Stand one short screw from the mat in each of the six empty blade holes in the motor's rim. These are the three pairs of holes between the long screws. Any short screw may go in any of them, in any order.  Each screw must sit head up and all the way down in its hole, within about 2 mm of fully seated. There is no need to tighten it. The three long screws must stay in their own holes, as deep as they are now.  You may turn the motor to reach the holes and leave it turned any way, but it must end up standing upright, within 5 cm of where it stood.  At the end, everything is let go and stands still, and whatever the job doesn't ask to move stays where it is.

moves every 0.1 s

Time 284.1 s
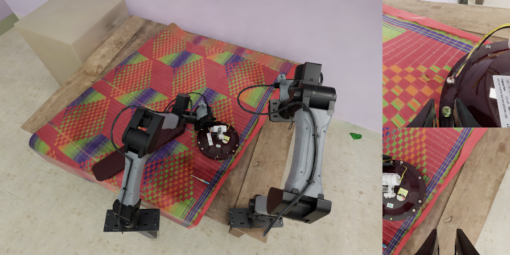C558 R565657361498589545600501503016 L523719395592537509507506400018

L474440503499488502500
L463434503497483504500
L456436505496480506500
L449446505495477507500
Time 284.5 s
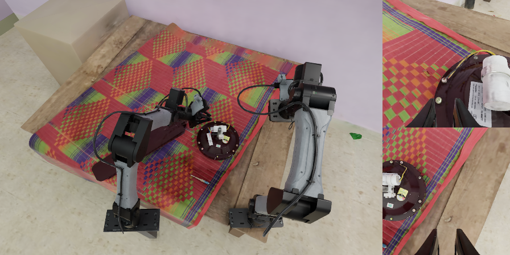C558 R565657361498589545600501503016 L515705391588545516519498402018

L446454502494476508500
L444455500494476508500
L443454499495475508500
L446455498497476507500
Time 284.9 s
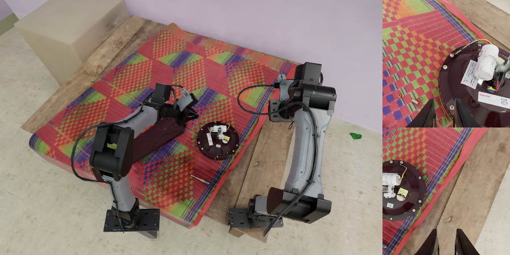C558 R565657361498589545600501503016 L499695388578557527540489409018

L449459497498478507500
L456465497499481506500
L456468497499481506500
L455466496500480505500
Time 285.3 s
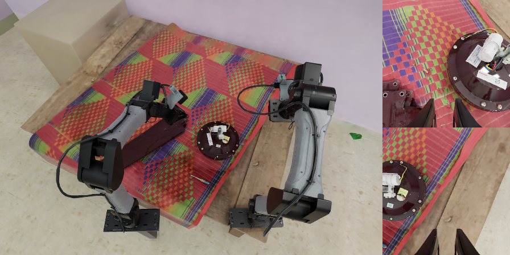C558 R565657361498589545600501503016 L489690385568565533553486417018

L457463497501481504500
L456460496502481504500
L455461494501480505500
L458459497503481505500
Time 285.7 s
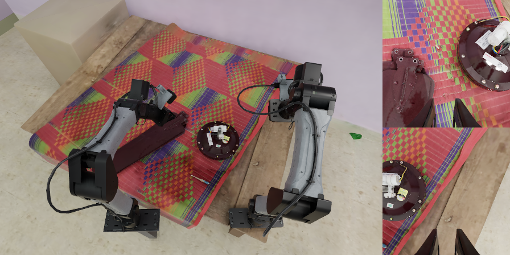C558 R565657361498589545600501503016 L475685380556574537569483429018

L458456497504481505500
L456456496504480505500
L458459495504481505500
L457458494505481505500
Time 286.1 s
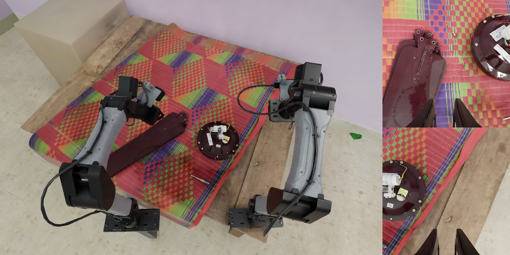C558 R565657361498589545600501503016 L465678376545579541580485442018

L456459492505480505500
L457461492505481505500
L457460490505480506500
L455461488504480507500
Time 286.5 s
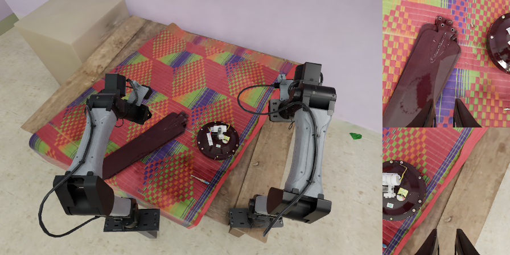C558 R565657361498589545600501503016 L454672372534583544589487456018

L458462488505481506500
L457462488505480507500
L456463485504479507500
L458465486505480507500
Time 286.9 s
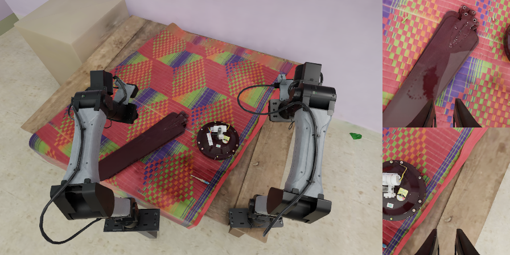C558 R565657361498589545600501503016 L442666367521587544596491472018

L460466486505481507500
L464468485505483507500
L467470487505484506500
L471473488506486506500
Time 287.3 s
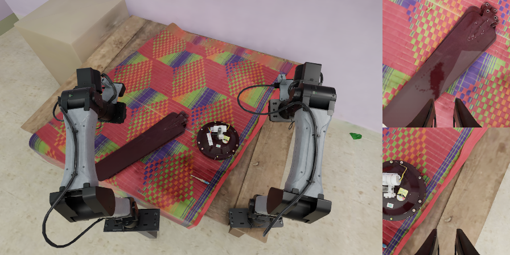C558 R565657361498589545600501503016 L434661364511589544599495485018

L475475489506488505500
L479477489506489505500
L481478490506490504500
L483479491506491504500
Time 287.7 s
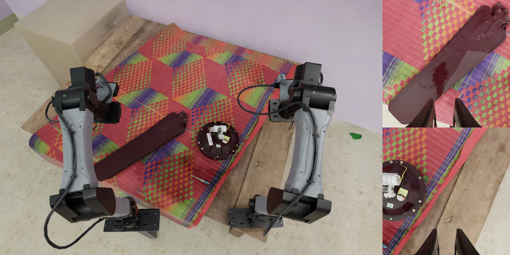C558 R565657361498589545600501503016 L430660362506590544600498491018

L483479490506491504500
L484479491506492504500
L483479490505491504500
L486481492506492503500
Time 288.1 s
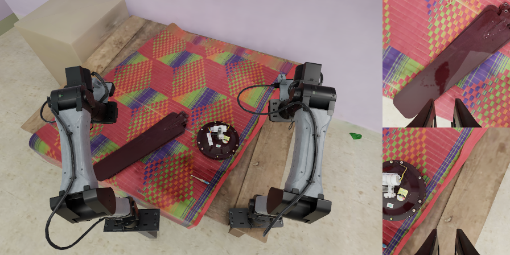C558 R565657361498589545600501503016 L427658360503590544600500495018

L488483494506494503500
L491485495506495503500
L491485495506495503500
L492485495506495503500
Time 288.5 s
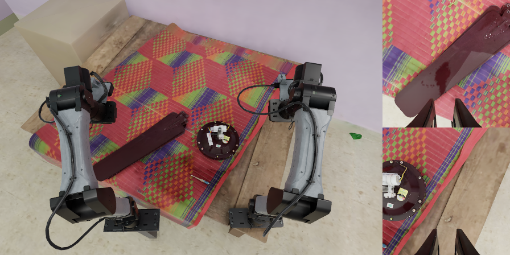C558 R565657361498589545600501503016 L427657360502590544600500496018

L492485495506495502500
L492485495506495502500
L492485495506495502500
L492485495506495502500
L492485495506495502500
L492485495506496502500
L494486495505496502500
